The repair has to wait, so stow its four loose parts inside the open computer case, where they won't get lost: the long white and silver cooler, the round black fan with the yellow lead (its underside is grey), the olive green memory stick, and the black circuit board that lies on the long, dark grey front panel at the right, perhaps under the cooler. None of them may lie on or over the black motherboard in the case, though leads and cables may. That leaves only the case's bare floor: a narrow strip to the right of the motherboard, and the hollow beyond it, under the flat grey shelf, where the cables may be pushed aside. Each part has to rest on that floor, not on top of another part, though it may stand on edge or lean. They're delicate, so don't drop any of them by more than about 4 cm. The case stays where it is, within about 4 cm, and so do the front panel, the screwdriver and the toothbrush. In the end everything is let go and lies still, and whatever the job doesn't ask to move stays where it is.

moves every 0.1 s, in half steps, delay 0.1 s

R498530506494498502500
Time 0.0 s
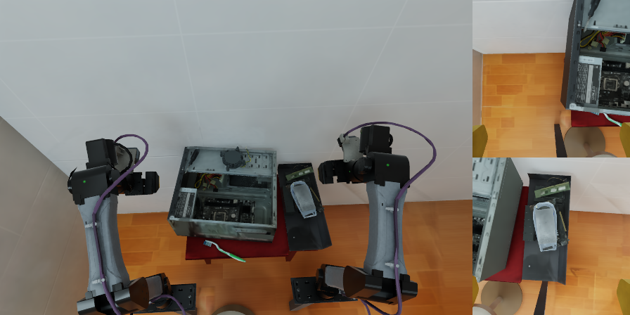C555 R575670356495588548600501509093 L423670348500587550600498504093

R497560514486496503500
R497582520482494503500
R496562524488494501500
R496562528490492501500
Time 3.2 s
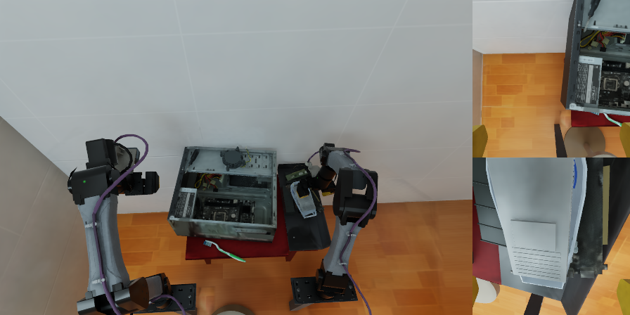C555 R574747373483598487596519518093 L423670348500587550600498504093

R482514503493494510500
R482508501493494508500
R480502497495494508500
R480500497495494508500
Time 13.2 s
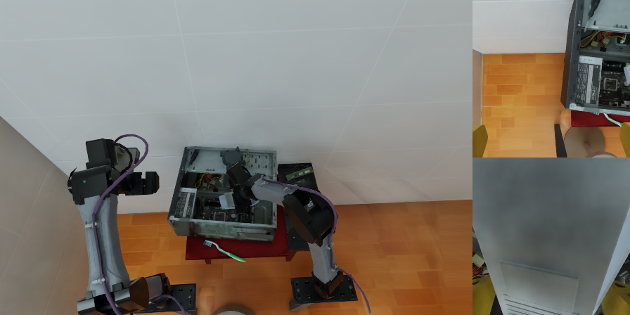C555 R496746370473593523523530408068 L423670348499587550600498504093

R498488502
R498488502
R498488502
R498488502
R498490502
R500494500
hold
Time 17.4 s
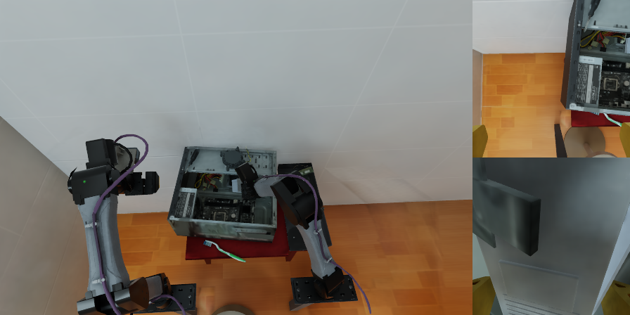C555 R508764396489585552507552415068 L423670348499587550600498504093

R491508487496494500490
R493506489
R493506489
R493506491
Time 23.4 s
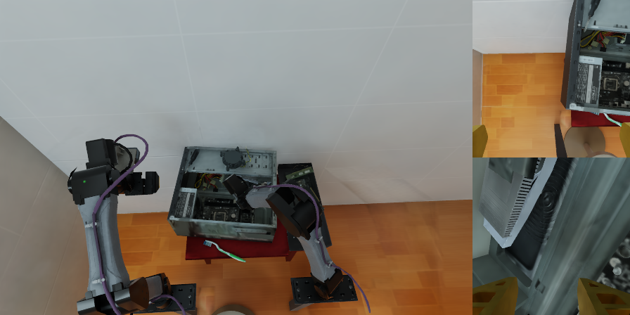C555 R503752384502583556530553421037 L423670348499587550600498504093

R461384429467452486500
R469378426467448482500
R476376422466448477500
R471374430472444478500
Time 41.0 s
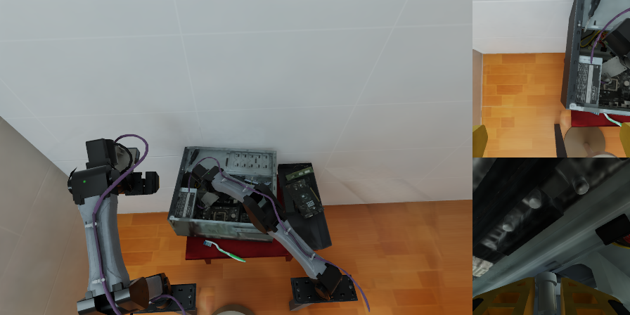C555 R485763386523592531434491575013 L423670348499587549600498504093

R507514492
R504508496
R498496500
R496496500
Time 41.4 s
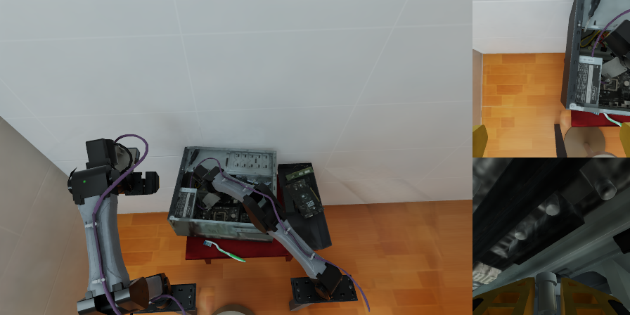C555 R486765385524593529435493576013 L423670348499587549600498504093

R496496500
R496496500
R496496500
R496496500
R496496500
R496496500
R498496500
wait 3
R498498502
R496496502
R496496502
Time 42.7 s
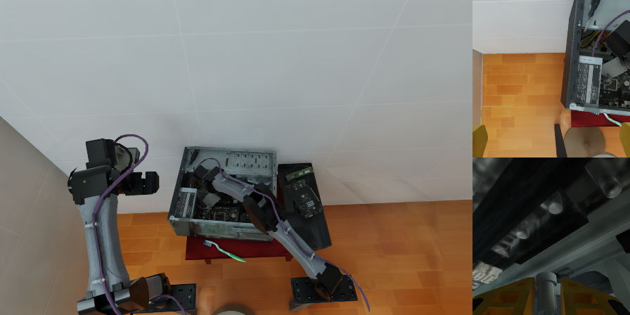C555 R487765385525592529435494575016 L423670348499587549600498504093

R496496502
R496498502502500502525
R496498502502498502525
R494494504502500502518
R489488507
R491488507
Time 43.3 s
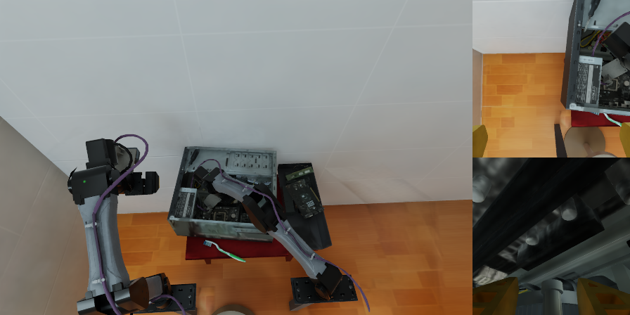C555 R487766384526592528435495575036 L423670348499587549600498504093

R491488507
R485478509506496504500
R479466508508492507500
R477452506510490507500
R476438504511488509500
R482424497513494509500
R487418489513500511500
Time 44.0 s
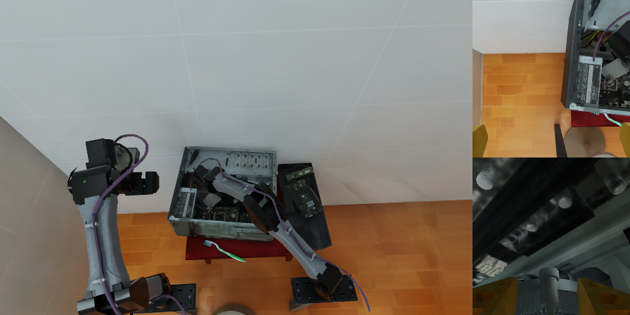C555 R486761384523592531432493573036 L423670348499587549600498504093

R508416469509514511500
R528416452503526508500
R548410447499534514500
R558404446497538520500
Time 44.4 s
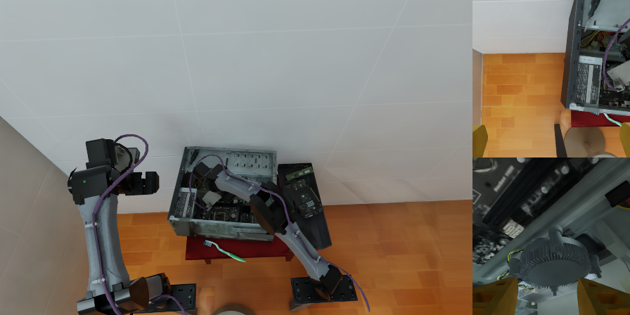C555 R489748380520592532438486577036 L423670348499587549600498504093

R574392455496538528500
R577384468497536536500
R589388487499534538500
R590398497501530538500
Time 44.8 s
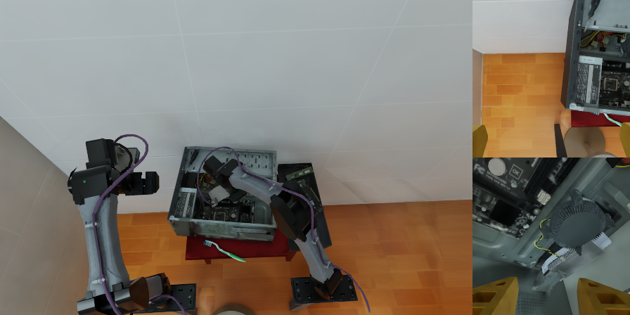C555 R501729373511595529453479586036 L423670348499587549600498504093

R582430506502522528500
R573456509501516520500
R565476513499510514500
R569490517499506510500
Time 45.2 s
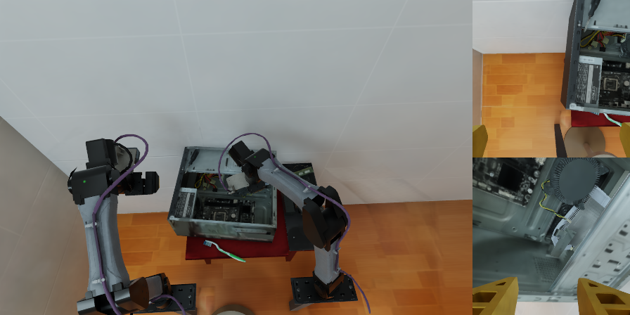C555 R516718375503596529467473590036 L423670348499587549600498504093

R573490521500502506500
R576488526
R553490520
R555496520
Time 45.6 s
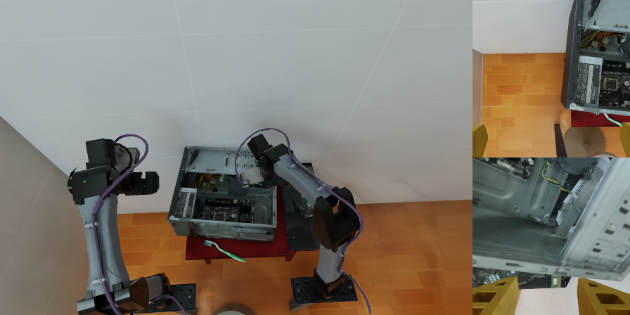C555 R529716378503596528471474592036 L423670348499587549600498504093

R559498522502496502500
R570500527
R555498522
R552502524506496504500
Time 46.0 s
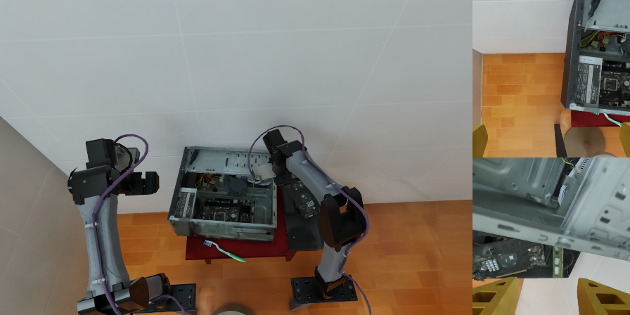C555 R540716382504596527472475593036 L423670348499587549600498504093

R554506528506494504500
R566510535506496504500
R552508530506498504500
R548516534504496504505
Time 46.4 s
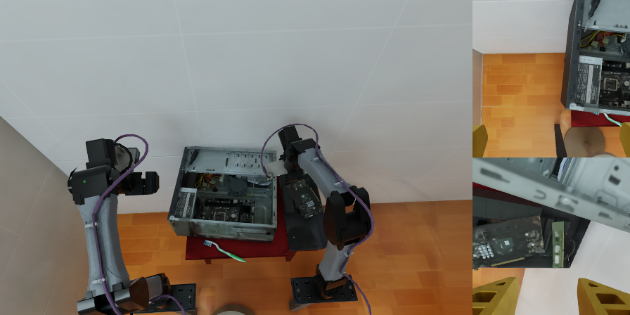C555 R550717386503596529473473592036 L423670348499587549600498504093

R547528536502492504505
R557538542502492506500
R547540538500496504500
R545550539498494504500
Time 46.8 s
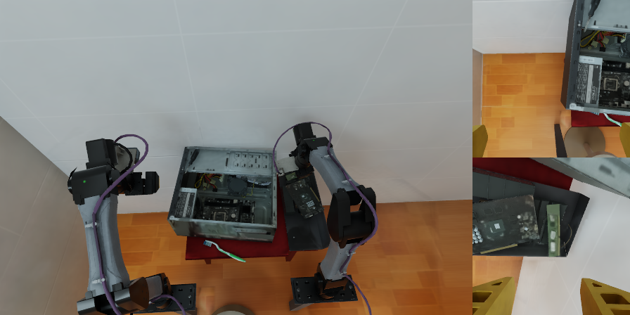C555 R560718390502595531473471592041 L423670348499587549600498504093

R545556545498494504500
R554558552500494506500
R545544547502496504500
R536548549504494506500
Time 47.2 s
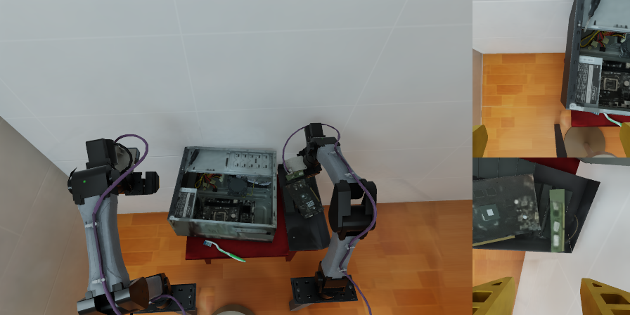C555 R569725394501596528473473592041 L423670348499587549600498504093

R530556552504494506500
R530566556501494508500
R530584554500496506500
R522592552500496506500
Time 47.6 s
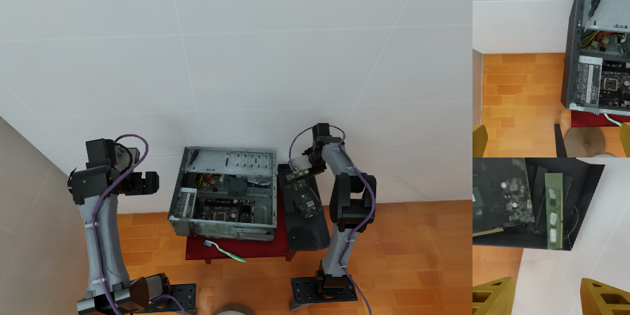C555 R574734400498596528472473592041 L423670348499587549600498504093

R512590549499496508500
R505570540502496506500
R505562536502496506500
R504556532502498506500
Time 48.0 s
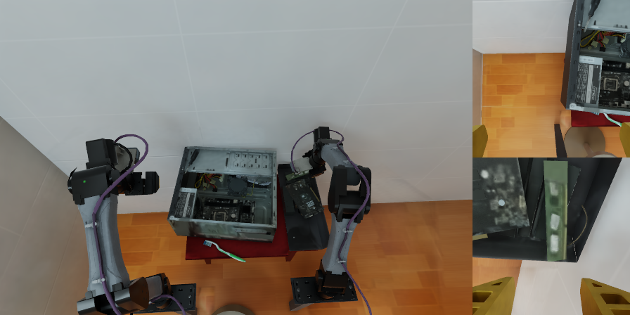C555 R576742404496596526471474592041 L423670348499587549600498504093

R504558532502498506500
R504560524
R505554520
R505546520
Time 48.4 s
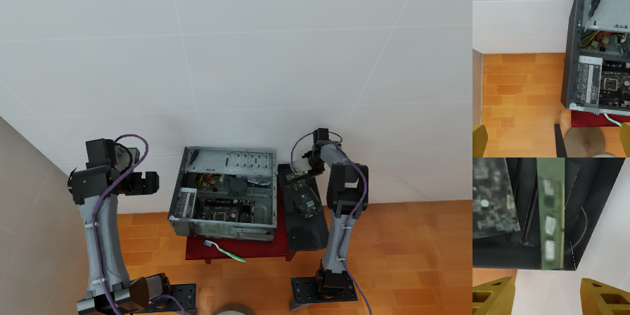C555 R576748407495596526471473592041 L423670348499587549600498504093

R503542520500500506500
R503542518
R503544516
R503546512
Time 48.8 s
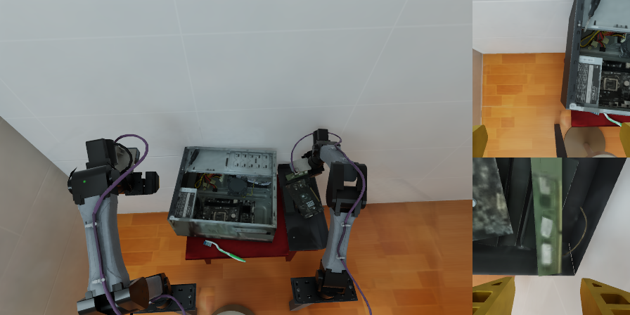C555 R576750409494596527471473592041 L423670348499587549600498504093

R503542510
R501536510
R501530510
R501528508
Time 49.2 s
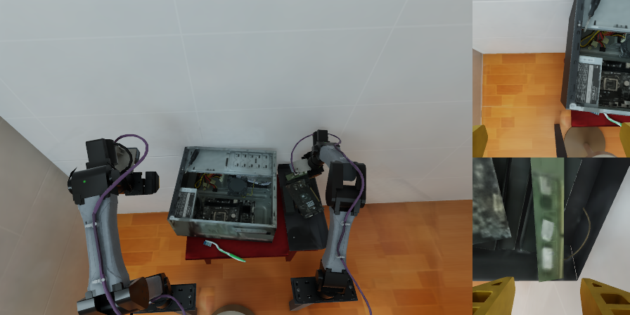C555 R576752409494596527471473592041 L423670348499587549600498504093

R501528508
R502530506
R502526504
R500516502
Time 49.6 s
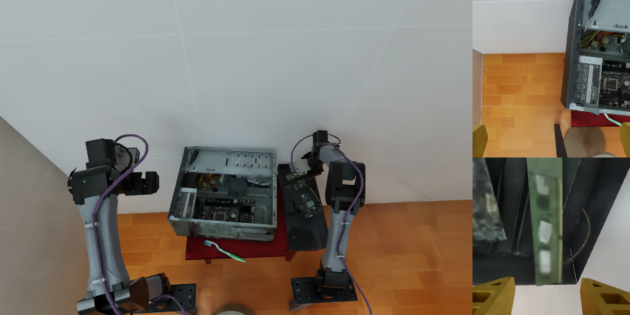C555 R577755409493596526472473592041 L423670348499587549600498504093

R500504502
R500496504
R500496502
hold
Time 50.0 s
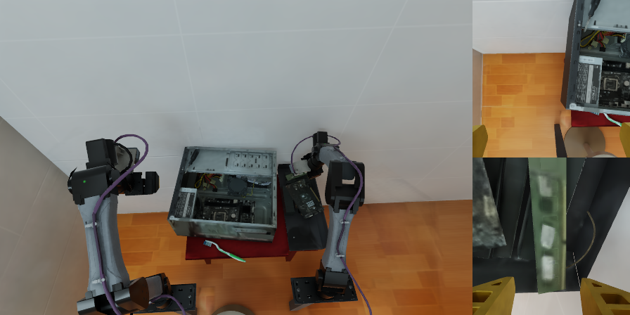C555 R577755410493596526472473592041 L423670348499587549600498504093

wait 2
R502516506
R503530512
R503538514
R503542508
R502536506
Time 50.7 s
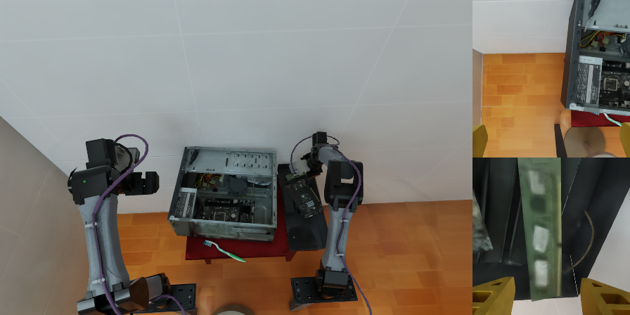C555 R577760412493596526472473592041 L423670348499587549600498504093

R501528508
R501520510
R501520508
R500522506
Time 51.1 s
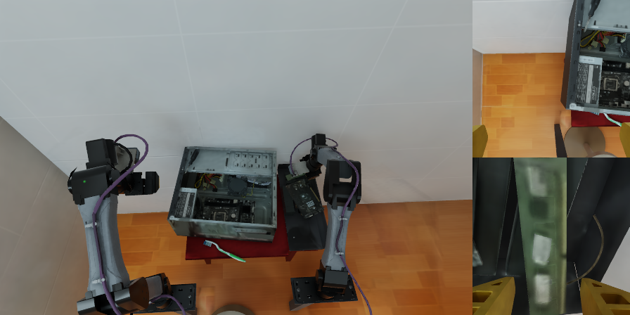C555 R577763413493596527471472592041 L423670348499587549600498504093

R500524504
R498524502
R498518500
R498512500
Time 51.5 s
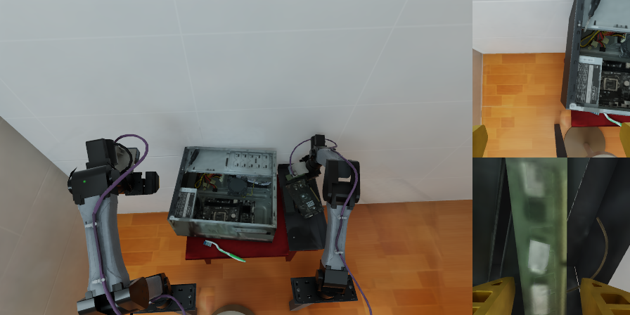C555 R577765414493596526472473592041 L423670348499587549600498504093

R498508500
R498508500
R498508498
R498508498
R498508498
R498508498
R498508498
R498508496
R498506496498500500478
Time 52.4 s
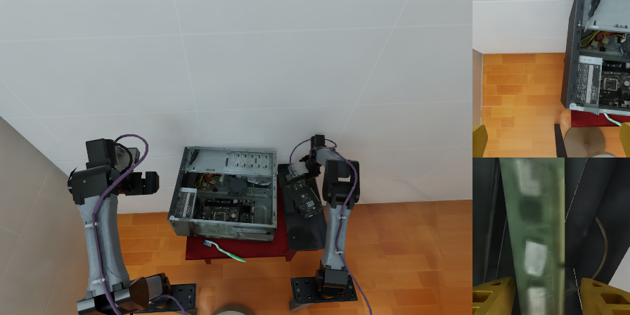C555 R577765414493596527471472592041 L423670348499587549600498504093

R498506496498500500478
R500504496498500500489
R500504496498500500493
R500504496498500500493
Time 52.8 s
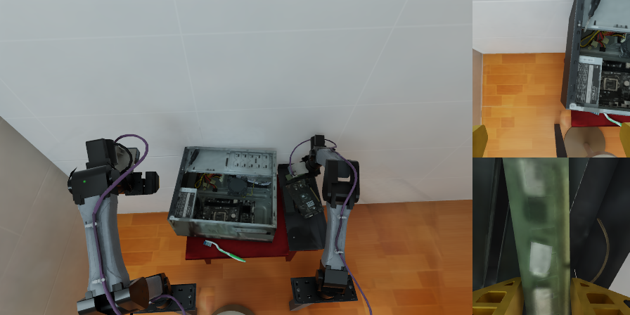C555 R577766413493596526471473592027 L423670348499587549600498504093

R500504496498500500493
R503482490
R505460482
R506440476
R506420472
R506420474
R507422482
R507432492
R507440492
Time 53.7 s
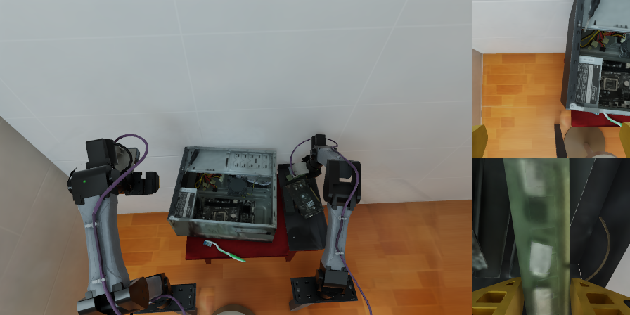C555 R577763412493597525472474592027 L423670348499587549600498504093

R507442492
R506444496
R504454500
R500472502
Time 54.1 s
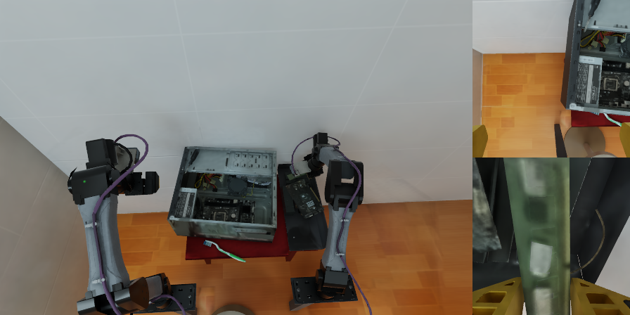C555 R578756411493596527471473592027 L423670348499587549600498504093

R498492500
R498506496
R498506498
R498504500
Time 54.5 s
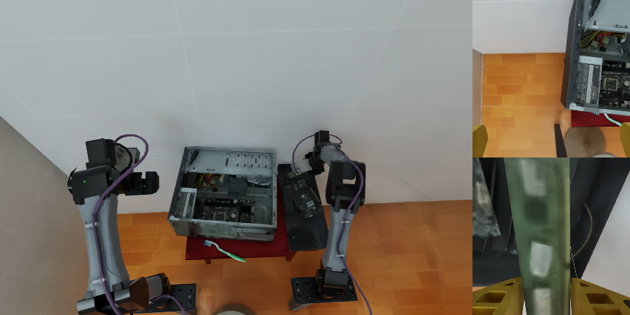C555 R578755411493596526471473592027 L423670348499587549600498504093

R498504502
R498502502
R498502502
R498502502
hold
R498502502
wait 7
R496476472498516502490
R490448443498532504490
R488420421498546504504
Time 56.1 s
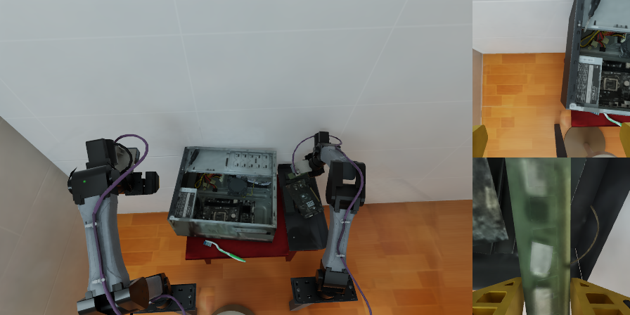C555 R578756405492597522476477594027 L423670348499587549600498504093

R489388427504556502500
R487384429504560500500
R488398415498562500490
R491414403490564501504
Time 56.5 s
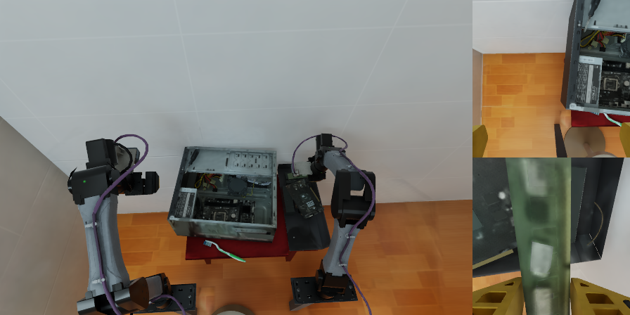C555 R574737392495596528503473596026 L423670348499587549600498504093

R492422397488566501500
R481428402490566503500
R469434403492566503500
R454448416494562504500
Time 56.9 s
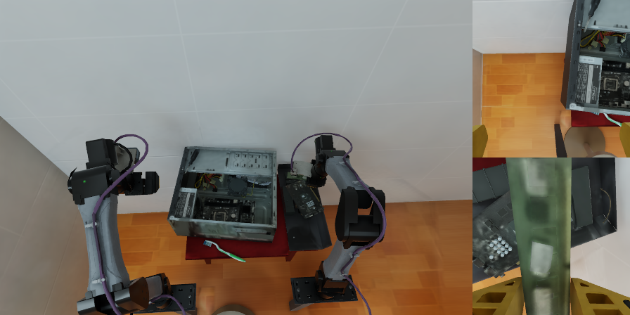C555 R568725379498596526531476592026 L423670348499587549600498504093

R447462426496558504500
R458474443498552502500
R460478449500552504500
R457474453502554504500
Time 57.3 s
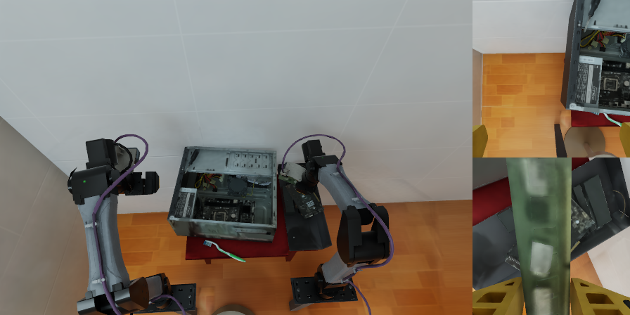C555 R558721371498597526548479585026 L423670348499587549600498504093

R459474457504548502500
R453476460506550502490
R451480462504554500504
R456484469504550500500
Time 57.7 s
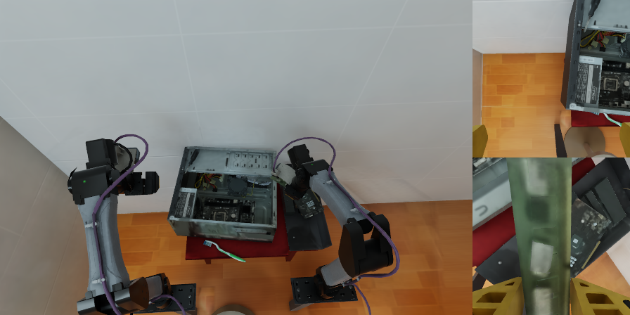C555 R547718365498596527563481575026 L423670348499587549600498504093

R454490476504552500500
R449492486506554498500
R448494492506552498500
R440498502506552498500
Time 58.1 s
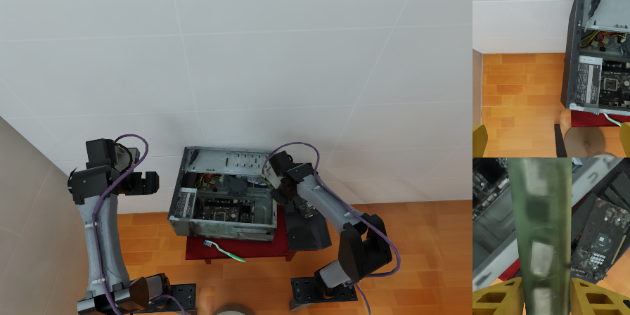C555 R535718359499597526576484563026 L423670348499587549600498504093

R437506507504554496500
R439510508504552496500
R435512507504554496500
R437514507504554496500
